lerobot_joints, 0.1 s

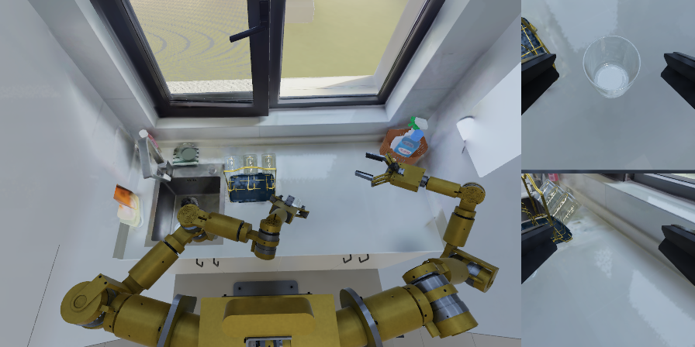R joints -103 37 150 -101 111 88 -44, 519 -397 239, 54 77 -35, 82 -58 0, 87. L joints 7 114 -5 -71 -48 90 -79, 404 -124 121, 49 -28 -82, -49 -87 0, 89. Camera 8 2 1189, 45 1 -89, -3 -100 -2
{"right_j1.pos": -102.7, "right_j2.pos": 36.6, "right_j3.pos": 149.7, "right_j4.pos": -101.0, "right_j5.pos": 110.9, "right_j6.pos": 88.4, "right_j7.pos": -44.2, "right_grip.pos": 95, "left_j1.pos": 6.5, "left_j2.pos": 114.4, "left_j3.pos": -5.0, "left_j4.pos": -70.8, "left_j5.pos": -48.3, "left_j6.pos": 89.7, "left_j7.pos": -78.5, "left_grip.pos": 98}

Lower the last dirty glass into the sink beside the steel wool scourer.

{"right_j1.pos": -102.7, "right_j2.pos": 36.6, "right_j3.pos": 149.7, "right_j4.pos": -101.0, "right_j5.pos": 110.9, "right_j6.pos": 88.4, "right_j7.pos": -44.2, "right_grip.pos": 97, "left_j1.pos": 7.2, "left_j2.pos": 114.3, "left_j3.pos": -4.3, "left_j4.pos": -70.0, "left_j5.pos": -48.2, "left_j6.pos": 88.7, "left_j7.pos": -78.1, "left_grip.pos": 100}
